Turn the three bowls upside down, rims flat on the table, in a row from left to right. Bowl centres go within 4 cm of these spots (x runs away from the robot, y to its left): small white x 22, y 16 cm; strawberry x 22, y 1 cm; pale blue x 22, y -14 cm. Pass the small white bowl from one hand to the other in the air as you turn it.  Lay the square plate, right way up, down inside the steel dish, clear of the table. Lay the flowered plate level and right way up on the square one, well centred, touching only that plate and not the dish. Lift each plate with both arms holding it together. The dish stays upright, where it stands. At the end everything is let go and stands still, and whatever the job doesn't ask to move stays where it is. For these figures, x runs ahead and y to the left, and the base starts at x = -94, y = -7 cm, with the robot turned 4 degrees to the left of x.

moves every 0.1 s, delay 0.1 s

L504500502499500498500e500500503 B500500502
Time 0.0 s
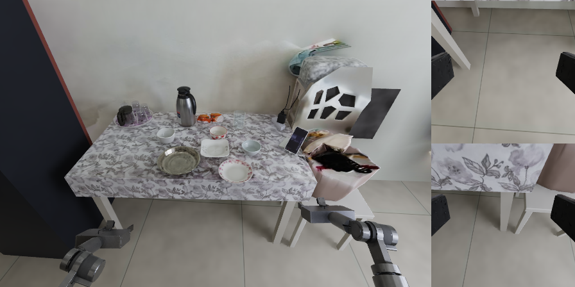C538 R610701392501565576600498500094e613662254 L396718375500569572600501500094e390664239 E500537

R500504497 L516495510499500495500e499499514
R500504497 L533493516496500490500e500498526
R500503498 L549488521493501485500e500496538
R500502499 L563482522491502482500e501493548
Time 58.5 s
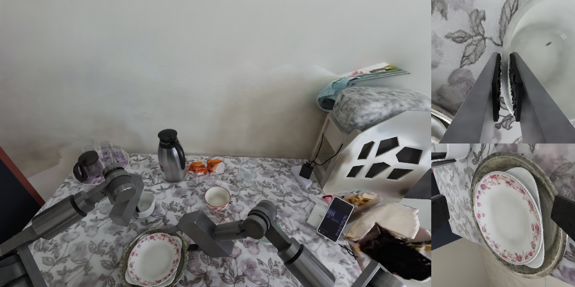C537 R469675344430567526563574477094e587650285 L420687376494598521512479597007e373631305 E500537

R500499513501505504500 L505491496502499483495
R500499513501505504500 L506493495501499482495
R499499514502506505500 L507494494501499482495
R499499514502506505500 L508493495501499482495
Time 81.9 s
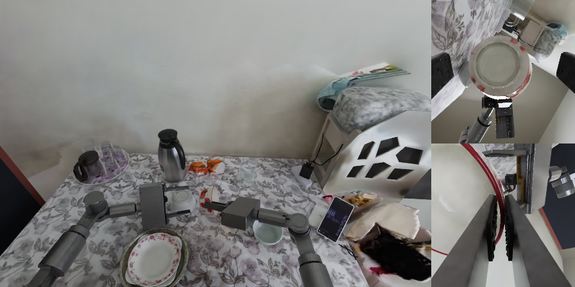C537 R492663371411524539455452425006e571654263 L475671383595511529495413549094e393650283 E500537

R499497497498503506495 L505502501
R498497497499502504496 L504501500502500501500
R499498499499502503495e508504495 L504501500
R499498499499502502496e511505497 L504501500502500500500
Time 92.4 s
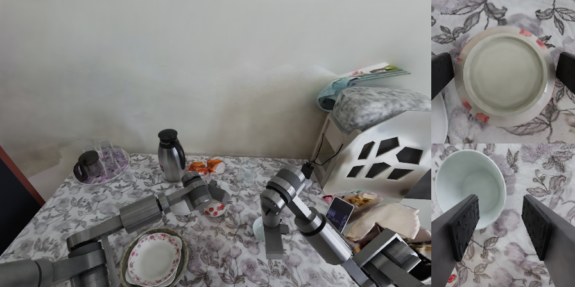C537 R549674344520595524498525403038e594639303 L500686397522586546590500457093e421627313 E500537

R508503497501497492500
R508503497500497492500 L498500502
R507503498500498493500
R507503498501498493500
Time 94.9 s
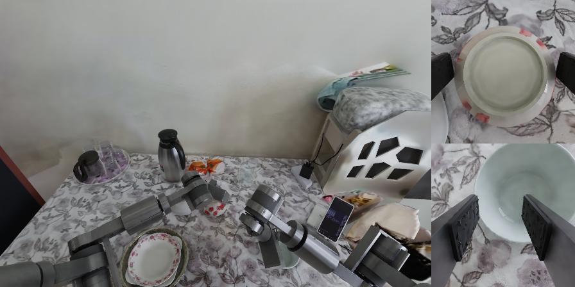C537 R555681343541587529514525404038e592640303 L500686397522586546590500457093e422628312 E500537

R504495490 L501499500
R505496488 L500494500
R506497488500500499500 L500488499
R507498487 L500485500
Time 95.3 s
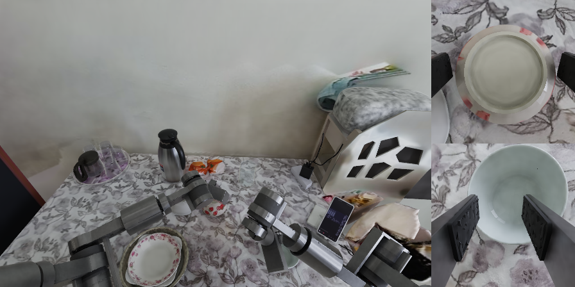C537 R557680340541586529514526404038e593641302 L500686397522586545590500457096e422628312 E500537

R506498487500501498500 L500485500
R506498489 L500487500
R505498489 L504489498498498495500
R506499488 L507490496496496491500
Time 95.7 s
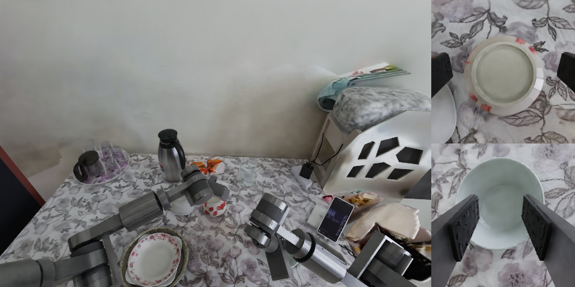C537 R559679335543586529514525404038e594642300 L500680397523586545590498457095e422627313 E500537

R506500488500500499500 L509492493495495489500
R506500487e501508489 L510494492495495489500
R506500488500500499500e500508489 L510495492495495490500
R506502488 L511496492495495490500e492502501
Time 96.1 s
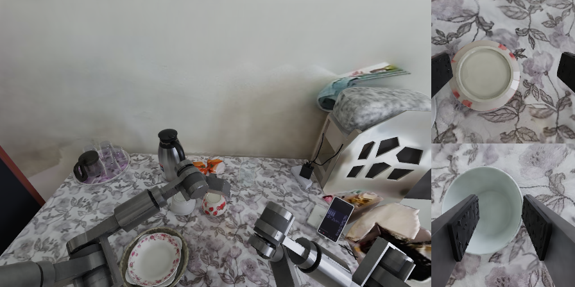C537 R562679329544585529515525404038e595644297 L504675395532585542592482465095e422628311 E500537

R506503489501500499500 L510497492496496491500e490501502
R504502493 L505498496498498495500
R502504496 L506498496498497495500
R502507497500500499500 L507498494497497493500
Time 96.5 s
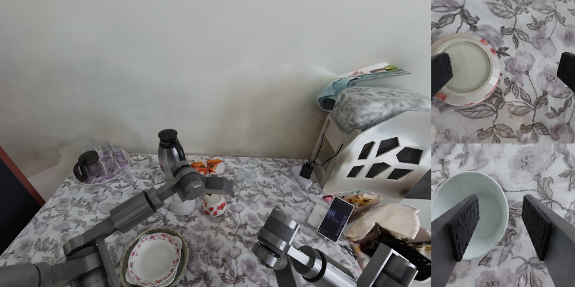C537 R564680326545584530514526404038e596646294 L508674392540583539591470471095e419630311 E500537

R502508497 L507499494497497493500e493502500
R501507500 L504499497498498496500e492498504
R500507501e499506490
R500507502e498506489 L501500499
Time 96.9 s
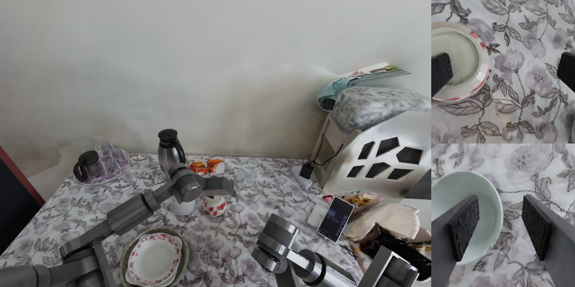C537 R565682325546584530515526404038e597647293 L510674390545581538589462476095e417631310 E500537

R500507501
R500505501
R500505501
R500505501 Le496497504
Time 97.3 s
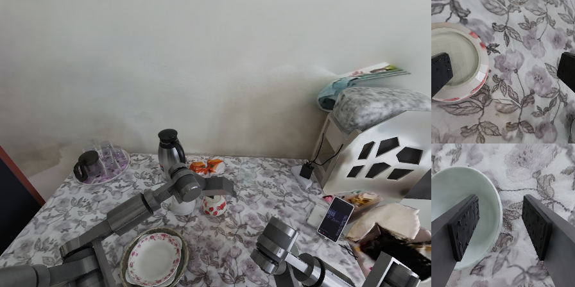C537 R564685326546584530515526404038e597649290 L510674390545581538589462475095e417631310 E500537

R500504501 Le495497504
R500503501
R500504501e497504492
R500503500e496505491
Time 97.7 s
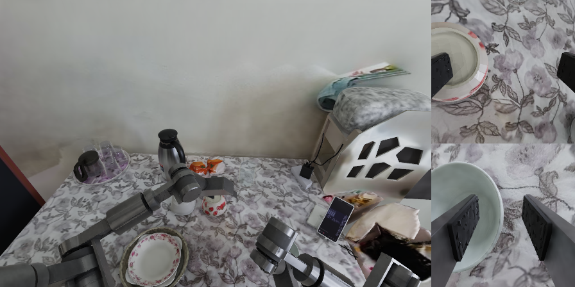C537 R564687326546584530515526404038e597649289 L510674390545581538589462475095e417630311 E500537

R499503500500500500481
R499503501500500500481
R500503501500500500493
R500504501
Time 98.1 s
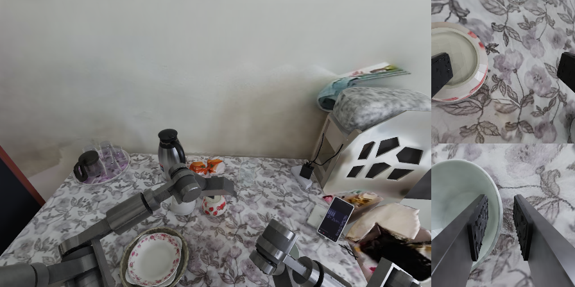C537 R564688326546584530515526404022e597651287 L510674390545581538589462475095e416630311 E500537

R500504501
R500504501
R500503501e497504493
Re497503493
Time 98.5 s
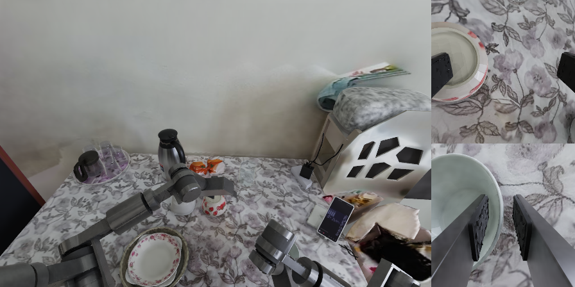C537 R564689327546584530515526405021e597651286 L510674390545581538589462475095e416630311 E500537

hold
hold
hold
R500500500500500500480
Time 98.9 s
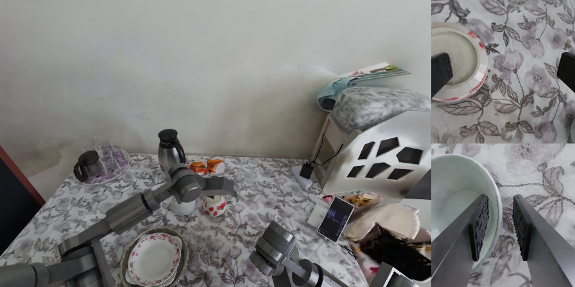C537 R565690327546583530515526405021e596652285 L510674390545581538589462475095e416630311 E500537

R500500500500500500480
R500500500500500500495
R500500500500500500495
R500501500500500500495
R498497503500501502495 L504499498498498496500
R497492505500501504495 L508498495496496492500
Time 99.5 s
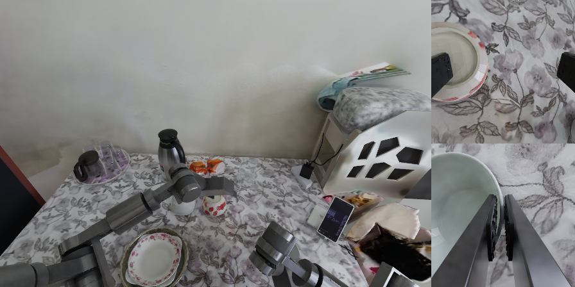C537 R565690327546584529515526404006e597652284 L511674390546581538589461476095e416630311 E500537

R496493507502503511495 L509498493496496491500
R495495508503505516495 L509499492496496491500
R496496509503506517495 L509499493496496492500
R495496508502506518495 L510499493496496492500e494505496
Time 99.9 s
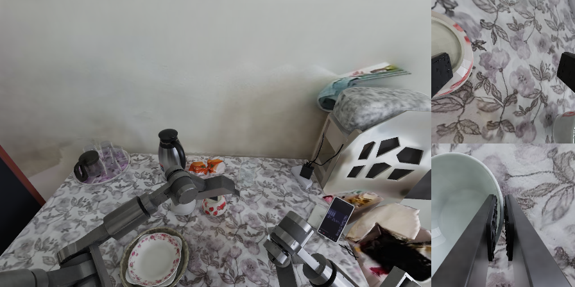C537 R562687330532590530505530405006e599652283 L514673388553577537585450484095e416634308 E500537

R495496508502505518495 L510498493496496491500e492505497
R495497508503505518495 L509498493497497491500
R494497508503506518495 L509499493496496492500
R494497508503506517495 L509500493496496492500
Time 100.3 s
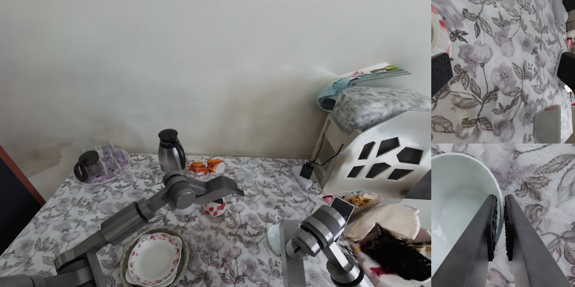C537 R559685334510594532489533406006e605655276 L518671385560571536578438491095e415636305 E500537

R494497509503505517495 L509500493496496491500e495507493
R494497509502505518495 L510499493496496491500e493506494
R494497509502506518495e507507472 L509499493496496492500
R494497508503506518495e505507470 L509500493496496491500
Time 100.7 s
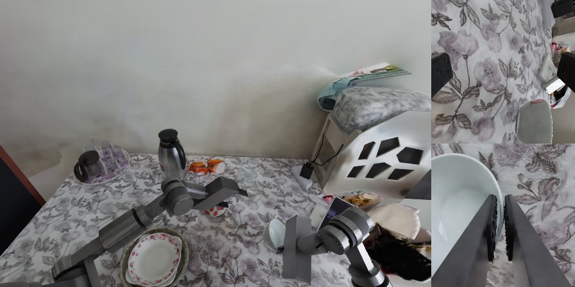C537 R557684338487593535473531409006e610657267 L523671382567565536569428500095e414640301 E500537

R493497508503505518495 L510500493496496491500
R494497509502505518495 L510500493496496492500
R493496509502505518495 L510500493496496491500e495506492
R493497508502506518495 L510501493496496491500e493506493
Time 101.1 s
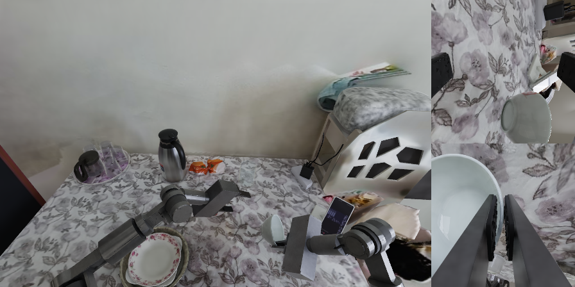C537 R553682342466585541459526413006e613660256 L527671379573558537559420509095e415644296 E500537

R493497509503506518495 L509502493497496492500
R493496509503505517495 L509501493496496492500
R493496509502505517495 L509502493496496492500
R493496508502505517495 L508502494497496492500e497506491
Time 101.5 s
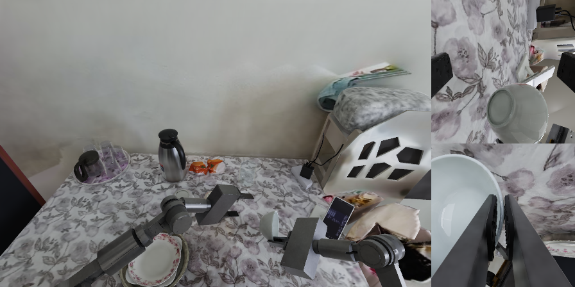C537 R550680346449572547447516417006e614660244 L530672376577551538548414516095e414647291 E500537

R495497505501503511495 L506502495498498495500e494502498
R495498504501503509495 L504502497498498496500
R495497506502504511495 L505502497497497494500
R495496506502504511495 L506503495497498494500
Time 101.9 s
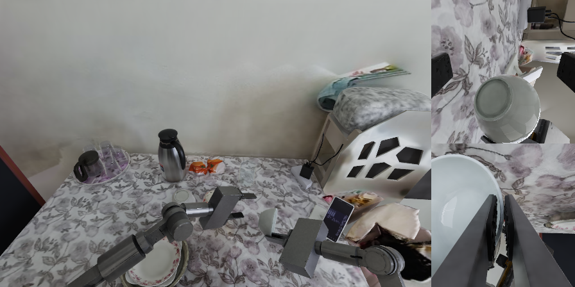C537 R547678349440560552440508420006e613661238 L533671375580545540539410521095e414648288 E500537

R497498503501502506495 L504502497499499497500e497501499
R497498503501501506495 L503502498499498497500
R496497505501502508495 L503503498499498497500
R496497505501503509495e489500492 L503502499498498496500
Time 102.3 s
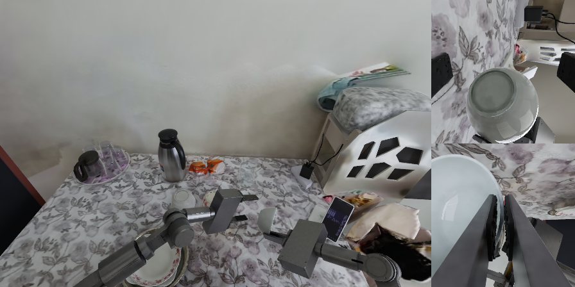C537 R546677350435552555437502423006e611661234 L535671373582541541533409524095e415650286 E500537

R497498504501502508495 L503503498498498496500e498501498
R498498502501502505495 L503502498e496500500
R498499501501501503495 L503502498
R498499502500501503495 L503502498500500499500
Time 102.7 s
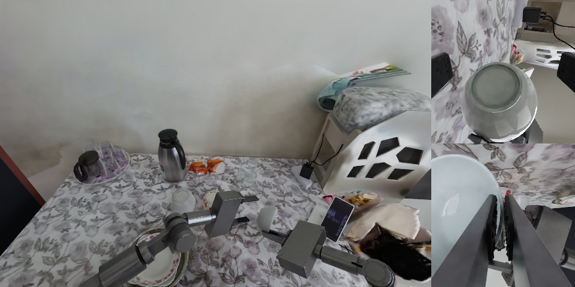C537 R544676352432545558435497424006e608661231 L537672373582538542528408527095e415651284 E500537

R499498502500501503495 L503501498499500498500
R499499501501501503495 L503501498
R499499502 L503501499500499499500
R499499501500500502495 L503501499
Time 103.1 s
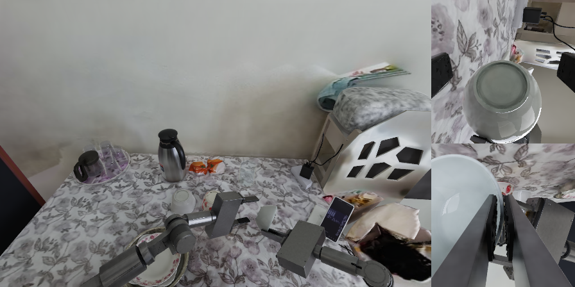C537 R544677352431542558434495425006e607661230 L537673373583537542527408528095e415651284 E500537

L503501498
L503501498
L503500498e499499503
L503501498e498499503
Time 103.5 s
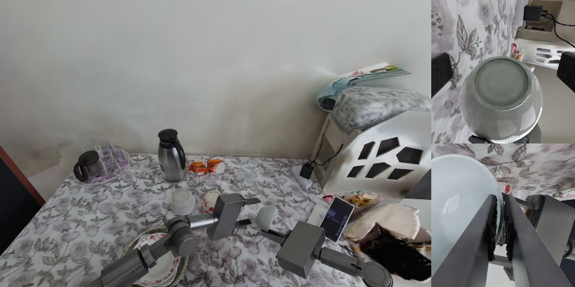C537 R544677352430542558434494425006e607661230 L539674371583537543526408528095e416651283 E500537

L503501498
L503501499
L502500499
hold
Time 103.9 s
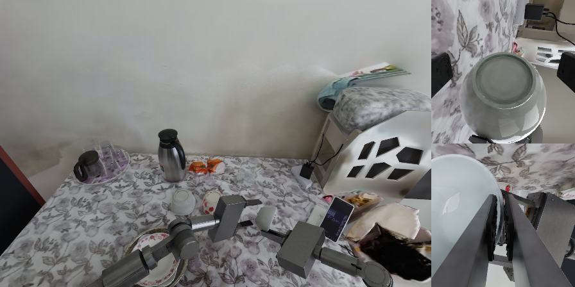C537 R544677352430542558434494425006e607661230 L540675371583537542527408528095e416651283 E500537

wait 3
L502500499
L503500498
L504500498
L503501498
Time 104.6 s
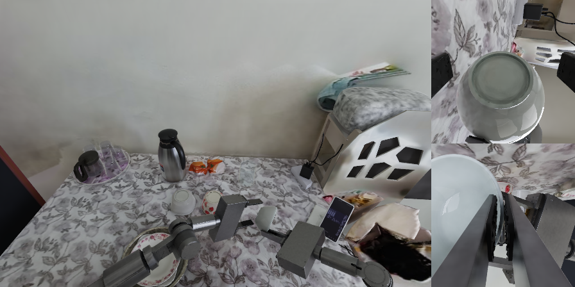C537 R544677352430542558434494425006e607661230 L541674370583536543526408528095e417651283 E500537

L503500498
L503500498500501501500e500498504
L503500498e499498505
L503500498
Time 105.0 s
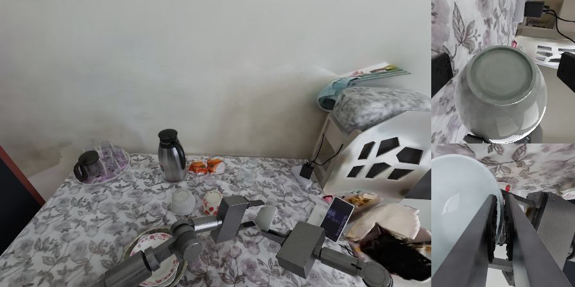C537 R544677352430542558434494425006e607661230 L542674369583537542526408528095e418651282 E500537

L502501499
L503501499
L503500498
L503500498
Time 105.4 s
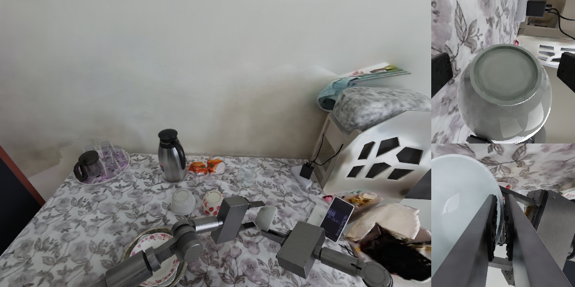C537 R544677352430542558434494425006e607661230 L543675369583537542527408528095e418651283 E500537

L503501498
L503500499
hold
hold
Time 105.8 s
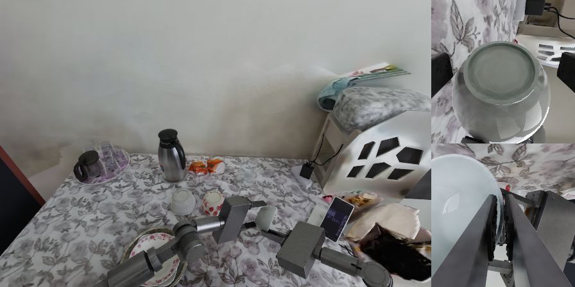C537 R544677352430542558434494425006e607661230 L544674369583537542527408528095e419651282 E500537

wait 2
L501501498500501501500
L501501498
L502501498
L503502497
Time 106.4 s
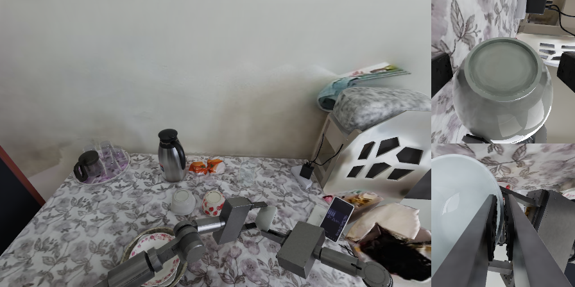C537 R544677352430542558434494425006e607661230 L544675368583538542528408528095e419651282 E500537

L503502497
L502501498500501500500
L503501498e499499503
L503501499
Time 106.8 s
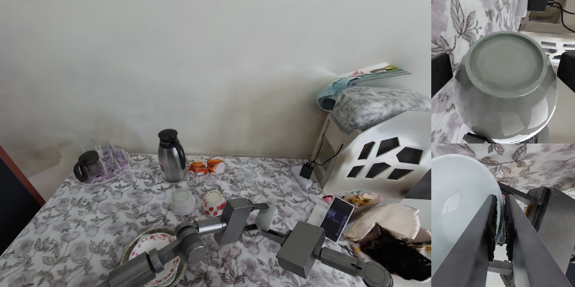C537 R544677352430542558434494425006e607661230 L546676367583538541528408528095e420651282 E500537

L503501498
L502500498501500501491
L501500499501500501491
L501500500500500500484
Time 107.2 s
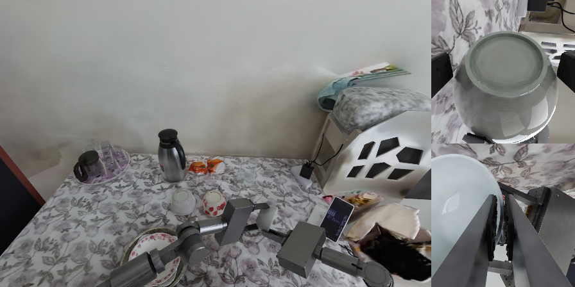C537 R545677352430542559434494426006e607661230 L546676367583538541529408528095e421651282 E500537

L500500500500501500491
L500500499500501500491
L500500499501500500491
hold
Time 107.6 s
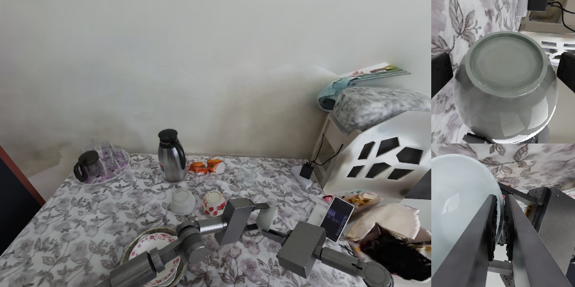C537 R545677352430542559434494425006e607661230 L546675367583538541529408527095e420651283 E500537

hold
hold
hold
R500500500500500500515
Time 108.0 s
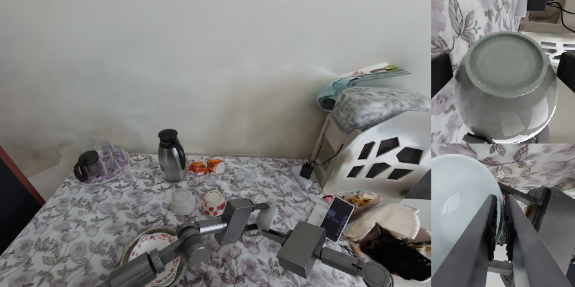C537 R545677352430542559434494425006e607661230 L546675367583538541528408527095e421651282 E500537

R500500500500500500515
R499501500500500500507
hold
hold
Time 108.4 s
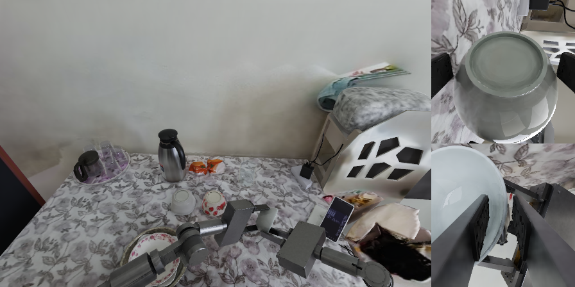C537 R545677353430541559434494426020e607661229 L546677367583539541530408527095e421651282 E500537

hold
R505501496
R509501492
R510501491
R511502490
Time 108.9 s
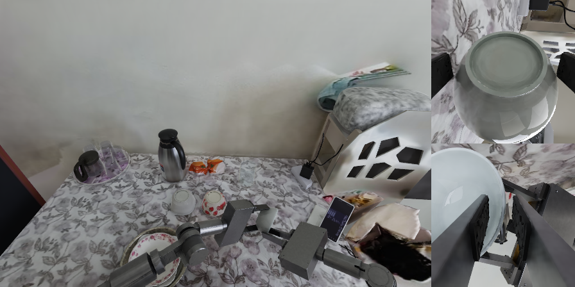C537 R546676351430541559434494425020e608660228 L546677367583539541530408527095e421651282 E500537

R509502492
R506498494 L499501504504503503490
R505494495 L497501509509506506490
R504494497 L496500512512508508490
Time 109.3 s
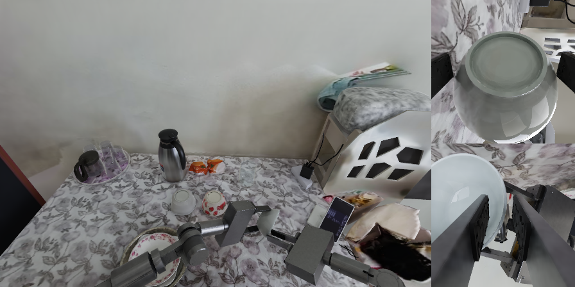C537 R549675348430541559434495426020e611660225 L547677366583539540533408523095e420650285 E500537

R502497499 L495500513513509509490
L495501513513509510490
L495501514514509510490e496487520
L495501513514509509490e499489515
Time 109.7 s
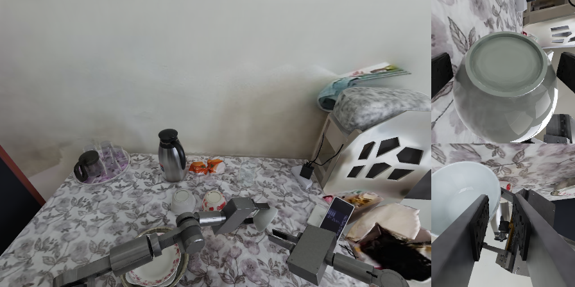C537 R550674348430541559434494425020e611660225 L545677372582543537547412499095e414643297 E500537

L496501512512508508490
L496501513513508509490
L496502513514509510490
L496502513514509509490e502489512
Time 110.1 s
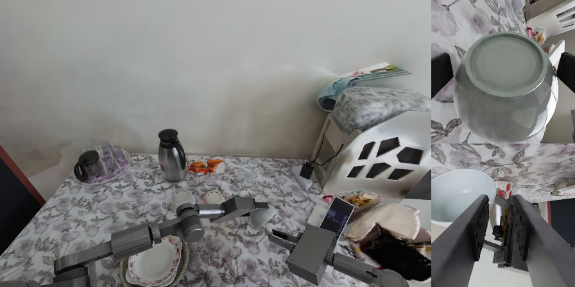C537 R550674348430541559434494425020e611660225 L544678376581547535556421476095e413637304 E500537

L495501513513509509490e504493507
L496503510512508509490
L497504510513509509490
L497503512514509509490
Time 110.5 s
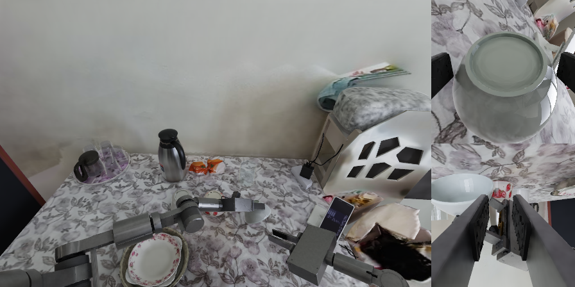C537 R550674348430541559434494426020e611660225 L541680381579552533562436453094e413633309 E500537

L496502512513508509490e506494505
L496504510513509509490e508498501
L497505509512509509490
L497505509513508509490
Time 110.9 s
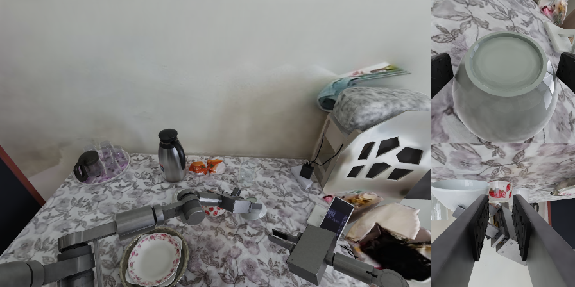C537 R550674348430541559434494426020e611660225 L539682386576556534561457434094e415629313 E500537

L498504509512508508490e507498501
L499503506508506505490e508504495
L499502504506504504490
L498505505508505506490
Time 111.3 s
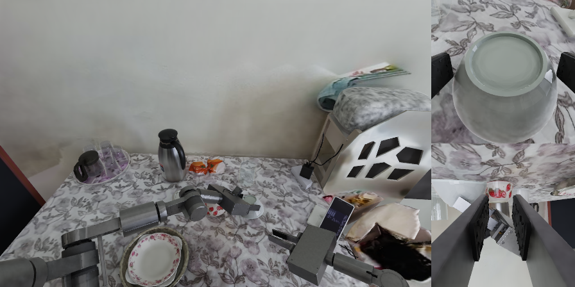C537 R550674348430541559434494426020e611660225 L538683389573558535557474422094e417627314 E500537

L498505505509506506490
L498504505508505505490e508506493
L499504504507504505490e511510489
L500506501505504504490
